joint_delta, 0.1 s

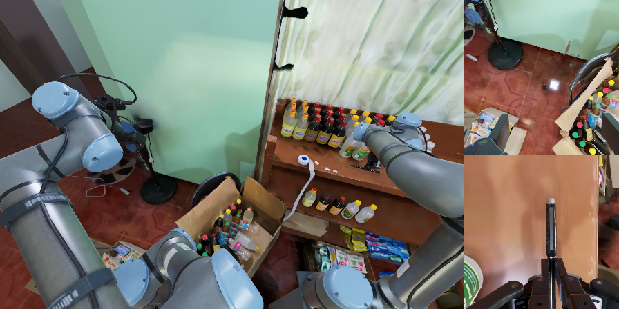R joints -111 -111 -92 -67 90 87, 527 -669 478, 0 0 -100, -95 33 0, 9. L joints -45 -54 -111 -84 70 40, 376 395 746, 48 0 -88, 2 -100 1, 88. Camera -109 41 1237, 68 -1 -74, 1 -100 3

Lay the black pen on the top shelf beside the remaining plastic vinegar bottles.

R511488487525500511491
